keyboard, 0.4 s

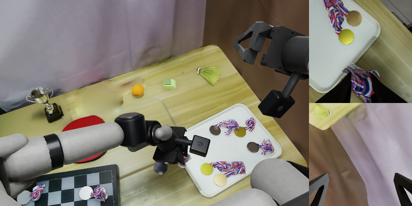R 198 376 367, -34 61 71, -90 -43 -6, 89. L 79 716 275, 45 88 -15, -34 1 -94, 24. Camera 825, 0 84 54, 100 0 0

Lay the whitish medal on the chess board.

L> a94 r3 s44 e6 x6
